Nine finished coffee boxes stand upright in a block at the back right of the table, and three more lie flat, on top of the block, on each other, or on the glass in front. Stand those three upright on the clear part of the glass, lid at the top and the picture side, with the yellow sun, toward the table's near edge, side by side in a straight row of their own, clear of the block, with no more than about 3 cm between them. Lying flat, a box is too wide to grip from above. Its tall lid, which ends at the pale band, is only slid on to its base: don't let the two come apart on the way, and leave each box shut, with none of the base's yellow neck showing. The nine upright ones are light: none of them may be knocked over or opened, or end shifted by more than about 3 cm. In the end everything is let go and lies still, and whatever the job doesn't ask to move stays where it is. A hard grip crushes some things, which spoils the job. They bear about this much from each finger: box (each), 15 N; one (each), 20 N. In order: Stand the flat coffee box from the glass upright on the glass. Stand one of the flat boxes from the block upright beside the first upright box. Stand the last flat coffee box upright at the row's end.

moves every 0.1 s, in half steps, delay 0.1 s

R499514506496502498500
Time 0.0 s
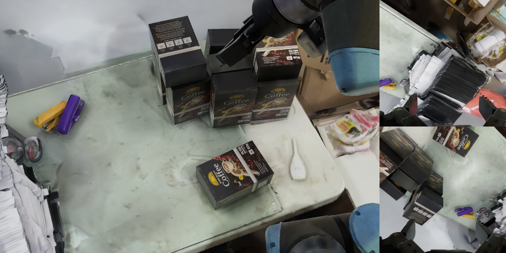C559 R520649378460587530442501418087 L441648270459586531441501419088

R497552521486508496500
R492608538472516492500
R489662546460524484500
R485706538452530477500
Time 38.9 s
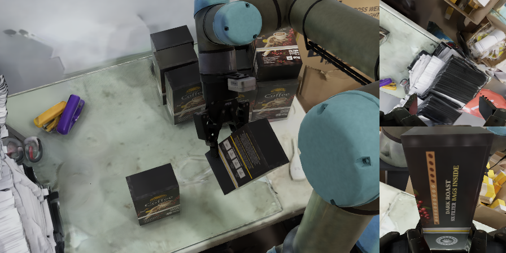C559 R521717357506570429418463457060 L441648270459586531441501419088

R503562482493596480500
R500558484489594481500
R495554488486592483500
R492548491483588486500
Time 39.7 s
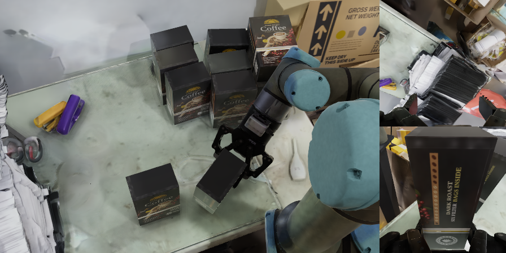C559 R520736353445564446423487563060 L441648270459586531441501419088

R487524500479560497500
R488520502482552497500
R490516503484544500500
R490512503487534500500
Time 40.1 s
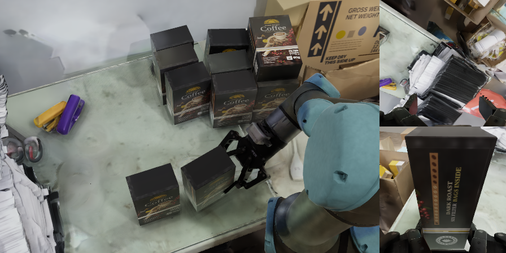C559 R518740353429559461451499587060 L441648270459586531441501419088

R493508504490526501500
R494504502493516501500
R498502501497508500500
hold
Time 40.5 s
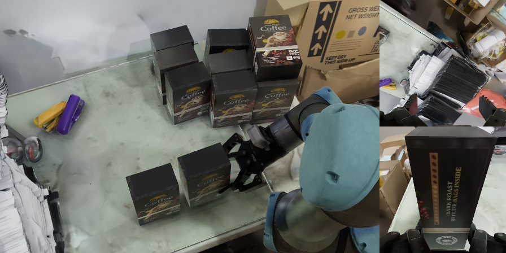C559 R516742353424557469465504594060 L441648270459586531441501419088

hold
hold
hold
R490508498501500504500
R483514498501500507500
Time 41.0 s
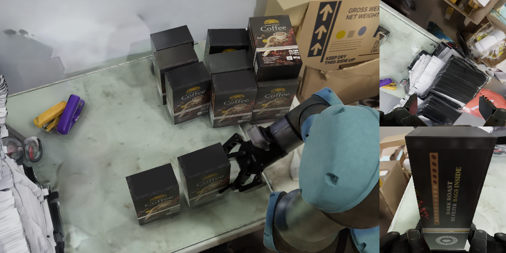C559 R516742353424557469465504594060 L441648270459586531441501419088

R477518498502500509500
R486516499
R494514499
R498510501
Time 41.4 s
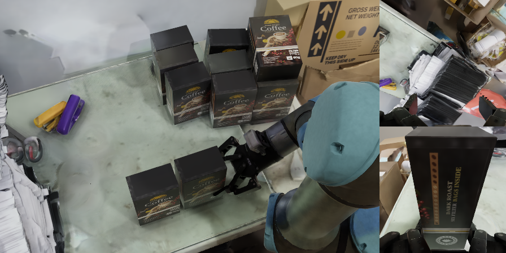C559 R513745353422554470465502594060 L441648270459586531441501419088

R500506500
R500502500500500500528
R502500499500500500528
R503498500500498500528
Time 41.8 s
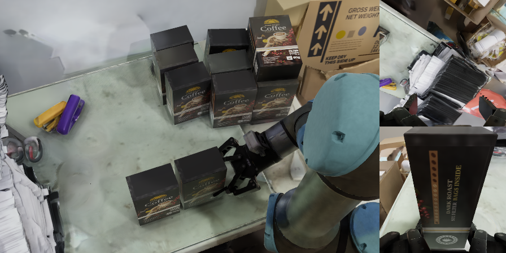C559 R513746353421554470465502594066 L441648270459586531441501419088

R504496502500500500516
R509486505
R516480507
R520474509
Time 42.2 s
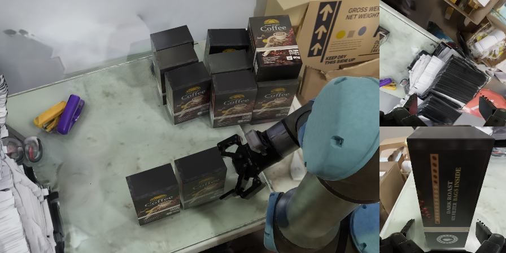C559 R514744353421554470465502594088 L441648270459586531441501419088

R520476509
R520476509
R520476509
R516482507
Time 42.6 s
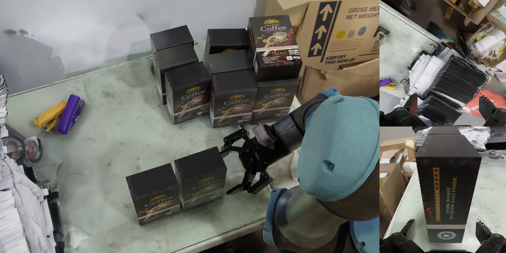C559 R518740355421554470465502594088 L441648270459586531441501419088

R508490504
hold
hold
hold
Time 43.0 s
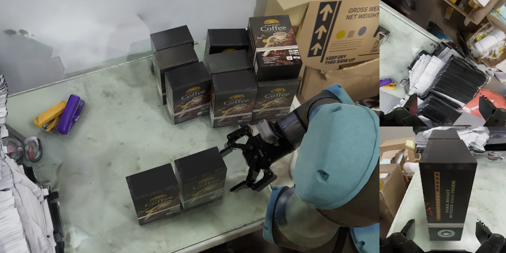C559 R520738355421554470465502594088 L441648270459586531441501419088

R507498505501494494500
R520488515502484480500
R536472530505474459500
R545446551513468440500
R545416569522470430500
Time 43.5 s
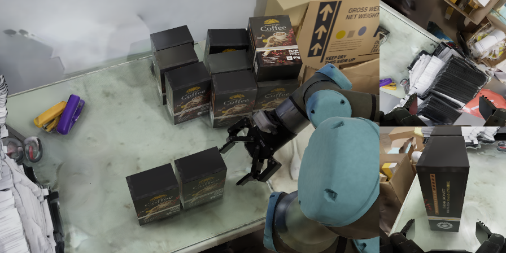C559 R524735359435567463456506590088 L441648270459586531441501419088

R532388582531476430500
R517372580537486438500
R502376568536492452500
R499410543525498471500
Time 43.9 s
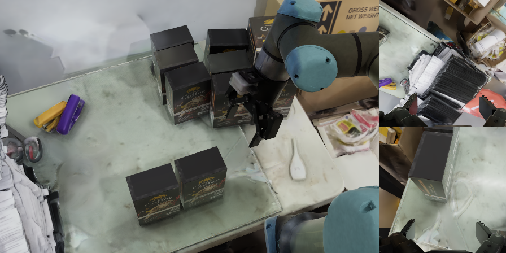C559 R529715373474593473447510584088 L441648270459586531441501419088

R498458520511500488500
R500490503
hold
hold
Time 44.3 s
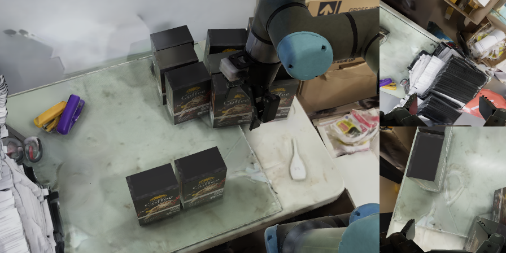C559 R529707377482596480448508585088 L441648270459586531441501419088

hold
R503498513502502496500
R511494548504510486500
R520488596508522472500
R525482640512534461500
R524480667518540456500
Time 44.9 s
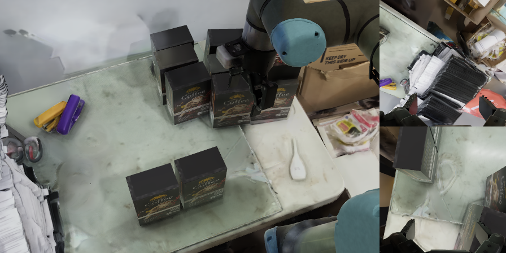C559 R531705388492598484457510589088 L441648270459586531441501419088

R519482676524542457500
R512488664526540463500
R504492637525534471500
R502496590516522482500
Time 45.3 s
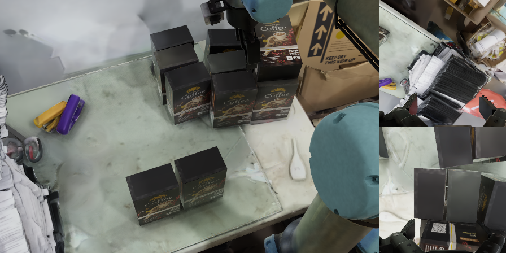C559 R535702418515599498483505598088 L441648270459586531441501419088

R500498541508510491500
R501500510
hold
hold
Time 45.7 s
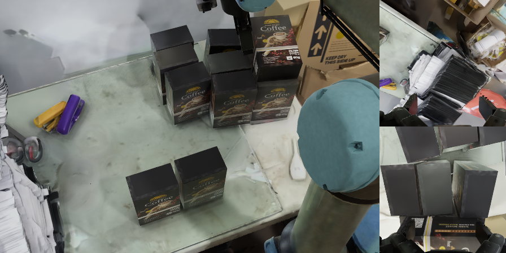C559 R535702427521598502490500600088 L441648270459586531441501419088

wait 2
R503512500
R504524499
R507534499
R507534499
R508534501
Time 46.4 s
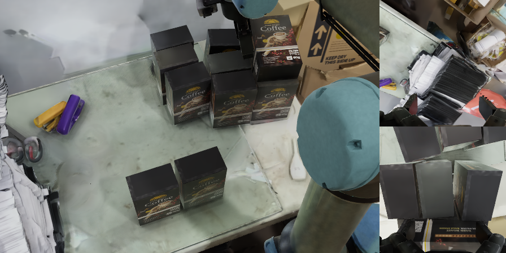C559 R535706426521598502490500600088 L441648270459586531441501419088

R508534501
R508534501
R504522499
R511514504498504501500
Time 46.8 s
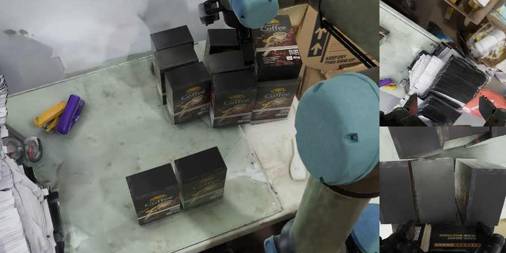C559 R537711426521598502490500600088 L441648270459586531441501419088

R518512506500508500500
R528510505500506500500
R531506503
R535500502
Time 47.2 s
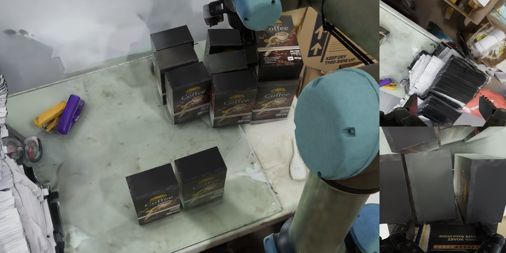C559 R540714427521598502493500600088 L441648270459586531441501419088

R528498503
R514486501
R501476502
R496466501
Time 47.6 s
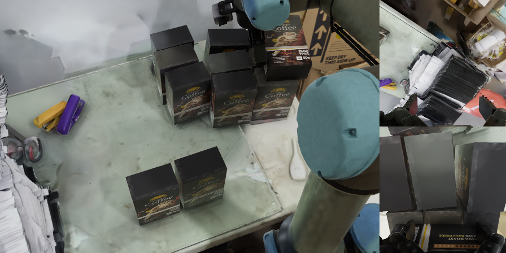C559 R544713427521598501493500600088 L441648270459586531441501419088

R494466499
R494464499
R494472499
R496470501
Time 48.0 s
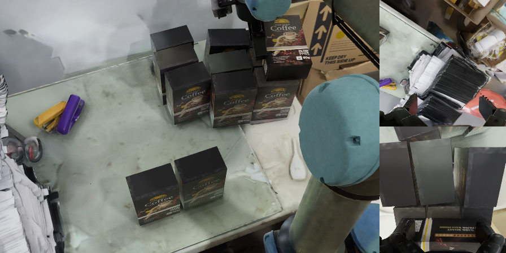C559 R543707427521598501493500600088 L441648270459586531441501419088

R494470499
R493464501
R493466501
R494466499
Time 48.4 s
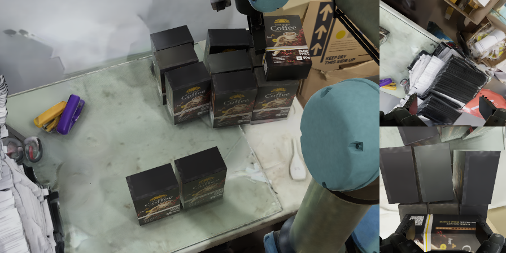C559 R542702427521598501493500600088 L441648270459586531441501419088

R494472499
R497482500
R498492501
hold
